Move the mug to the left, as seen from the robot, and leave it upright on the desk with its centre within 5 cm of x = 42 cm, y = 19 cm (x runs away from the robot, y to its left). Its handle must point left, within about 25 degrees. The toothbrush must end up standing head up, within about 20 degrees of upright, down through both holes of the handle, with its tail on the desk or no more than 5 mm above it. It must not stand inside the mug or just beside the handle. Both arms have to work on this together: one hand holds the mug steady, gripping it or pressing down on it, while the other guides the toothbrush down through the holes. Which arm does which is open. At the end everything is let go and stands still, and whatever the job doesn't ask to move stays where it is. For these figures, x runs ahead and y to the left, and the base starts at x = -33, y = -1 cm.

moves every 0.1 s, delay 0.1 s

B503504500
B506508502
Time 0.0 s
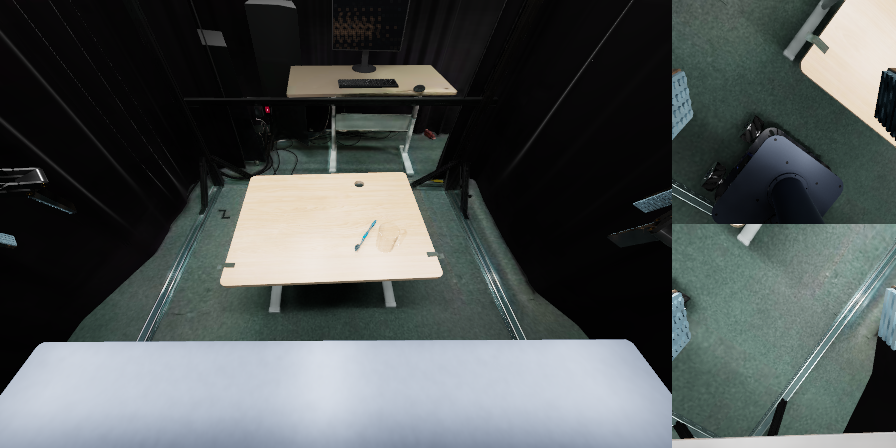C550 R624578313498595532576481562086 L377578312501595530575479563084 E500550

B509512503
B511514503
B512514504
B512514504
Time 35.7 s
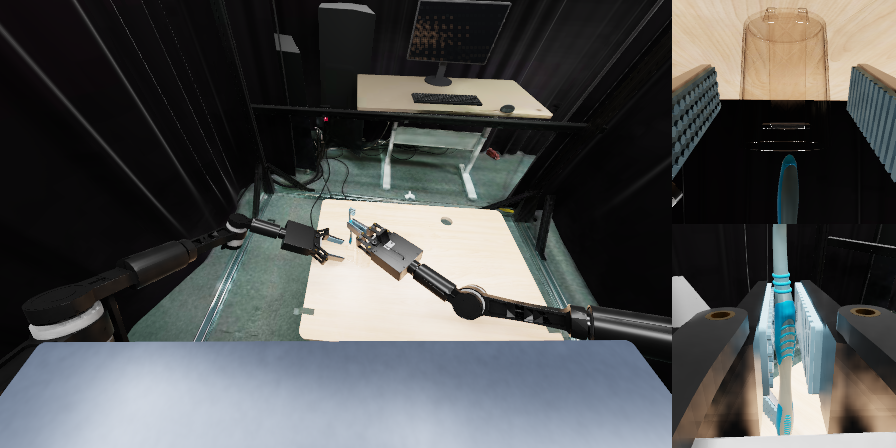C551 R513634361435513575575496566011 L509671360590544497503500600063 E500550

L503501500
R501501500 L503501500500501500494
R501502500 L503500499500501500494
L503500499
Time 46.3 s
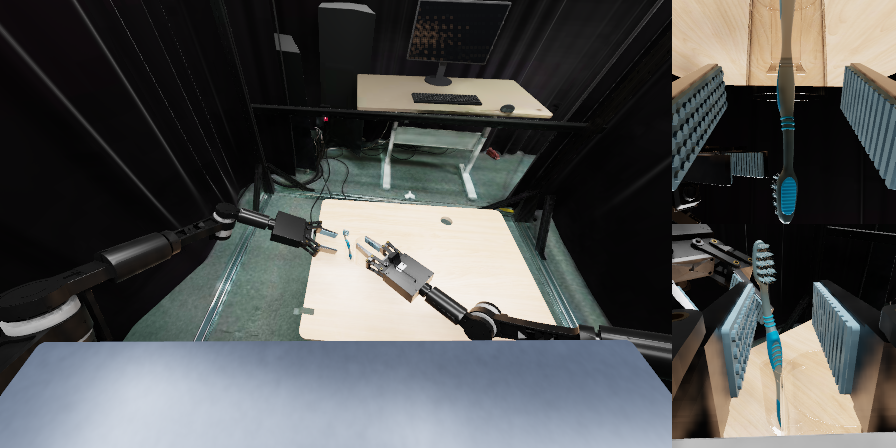C551 R521647352435512575575496566029 L503661360590543496504501600057 E500550

hold
hold
hold
hold
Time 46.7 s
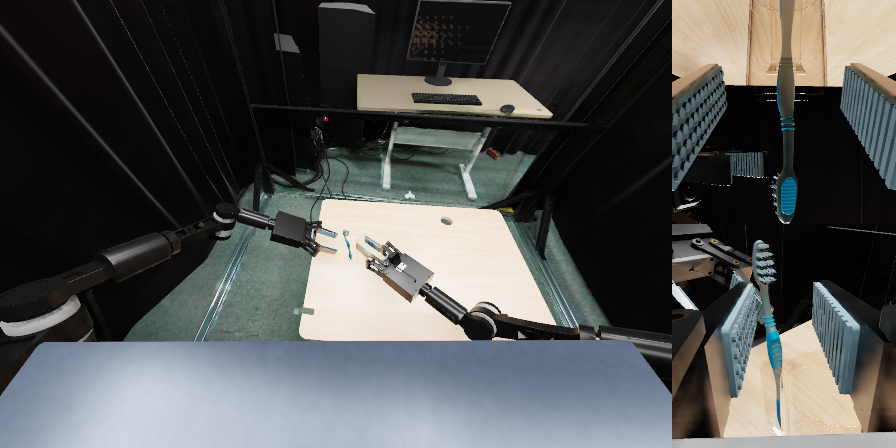C551 R521647352435512575575496566029 L503661360590543496504501600057 E500550

done
